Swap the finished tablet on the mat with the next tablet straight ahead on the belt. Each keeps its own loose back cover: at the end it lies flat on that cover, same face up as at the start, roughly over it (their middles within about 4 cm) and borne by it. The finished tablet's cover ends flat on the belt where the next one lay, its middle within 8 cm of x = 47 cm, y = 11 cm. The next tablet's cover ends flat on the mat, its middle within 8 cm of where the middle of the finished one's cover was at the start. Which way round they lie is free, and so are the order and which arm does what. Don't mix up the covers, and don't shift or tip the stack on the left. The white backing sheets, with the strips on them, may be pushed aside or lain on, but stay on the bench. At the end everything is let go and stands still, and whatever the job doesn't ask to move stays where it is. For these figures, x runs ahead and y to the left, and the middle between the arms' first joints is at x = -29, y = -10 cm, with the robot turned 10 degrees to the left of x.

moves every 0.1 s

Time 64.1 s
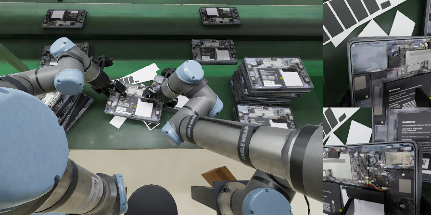C566 R493676335460591509589541480088 L452676344540591491589459481088

R499496523500498502500 L506499520
R499496524500497501500 L506499521
R499496525 L506499521
R499496526 L506499522499498499500
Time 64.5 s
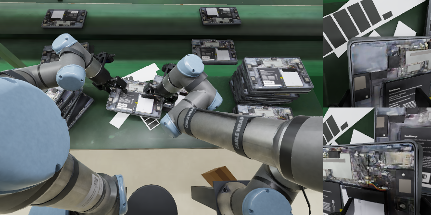C566 R494676341460591508589541482088 L453676349540591492589459482088

R500496526500498501500 L507499522
R500496525501498502500 L507499521
R500497525501498502500 L507499521500498498500
R499497524501497502500 L507499520
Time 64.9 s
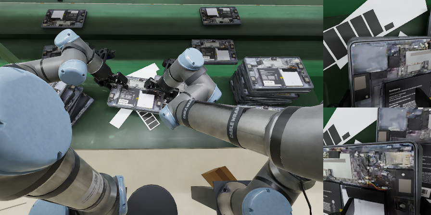C566 R495676347460591508590541483088 L454676354541591493590459484088

R499497525 L507498521
R499496525 L507498521500498499500
R499496525500498501500 L507498522
R499496525 L507498522
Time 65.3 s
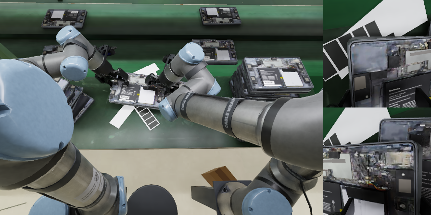C566 R495676352459591507590541484088 L454676359541591493590459485088

R499496525500497501500 L507499522
R499496522 L507499519500499499500
R499496522500497501500 L507499519
R499496522 L507499519500498498500
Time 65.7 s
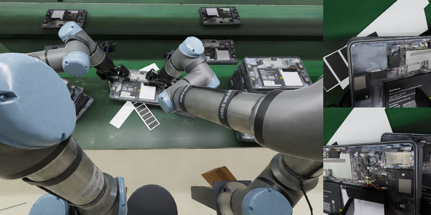C566 R496676358459591506590541486088 L455676364541591494590459486088

R498497523 L507499520
R498497524500498502500 L507498521
R498497525 L507498522500498499500
R499497525500497502500 L507498522
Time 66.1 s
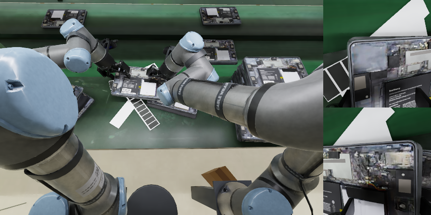C566 R497676364459591506590541487088 L455676369541591495590459488088

R499496525500497501500 L508498522
R499496523 L508499520499499499500
R499496523 L508499520499499499500
R498496523501498501500 L507499520499498499500
